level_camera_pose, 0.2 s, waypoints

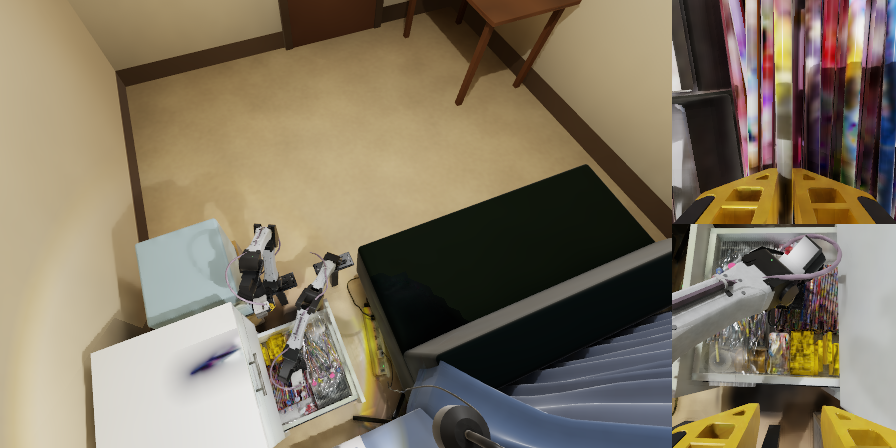R -285 1389 329, 22 82 -53, -93 1 -37, 30. L -184 1803 122, 9 96 -27, -96 1 -29, 5. Camera 1914, 0 89 46, 100 0 0
R429847332522582447407501463030 L454951280509596473404501471005

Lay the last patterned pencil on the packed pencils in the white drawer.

L456952280509596473404501471000
